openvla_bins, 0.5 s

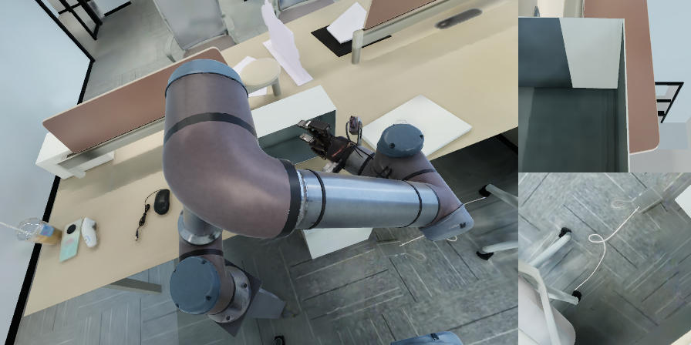R 515 59 224, 45 9 89, -83 -33 45, 87. L 133 -130 714, -66 -52 53, -25 -52 -82, 56. Camera 1012, -25 -52 -82

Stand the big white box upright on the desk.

128 128 128 128 128 128 254 121 122 135 128 128 128 162
